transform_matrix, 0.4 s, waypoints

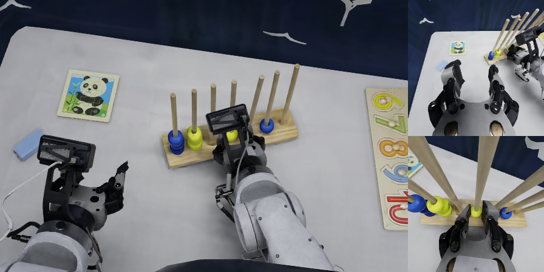R 585 11 39, 84 30 -45, 37 -93 7, 24. L 428 206 202, 88 -7 -47, -8 -100 0, 58. Camera 151 18 988, 40 4 -92, 10 -99 0
right matrix: 0.397 0.372 0.839 0.585 0.228 -0.926 0.302 0.011 0.889 0.071 -0.452 0.039; gripper: 0.024
left matrix: 0.467 -0.081 0.881 0.428 -0.035 -0.997 -0.073 0.206 0.884 0.003 -0.468 0.202; gripper: 0.058

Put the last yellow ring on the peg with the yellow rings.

right matrix: 0.396 0.372 0.840 0.586 0.227 -0.926 0.303 0.013 0.890 0.071 -0.451 0.052; gripper: 0.018
left matrix: 0.467 -0.082 0.880 0.428 -0.035 -0.997 -0.074 0.206 0.884 0.004 -0.468 0.203
